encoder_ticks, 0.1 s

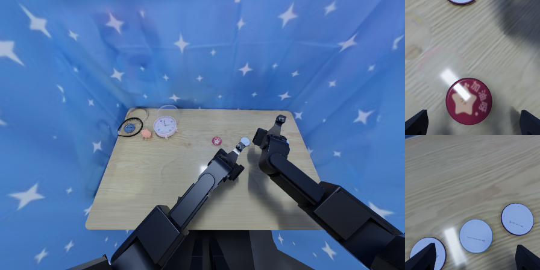R joints -6 27 40 -105 -21 -67 49, 501 -266 106, 64 -30 -71, -42 -91 0, 62. L joints -3 3 -42 94 -4 -4 -58, 400 -103 58, 42 -42 -81, -71 -71 0, 73. Torso joints 32. Base. Camera 218 27 613, 50 -1 -87, -1 -100 1
1978,2358,2502,852,1808,1288,2604,62,2016,2084,1574,3115,2004,2006,1393,73,32,0,0,2048

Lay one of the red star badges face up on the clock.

1978,2358,2502,852,1808,1288,2604,63,2021,2083,1571,3104,2004,2008,1398,73,32,0,0,2048
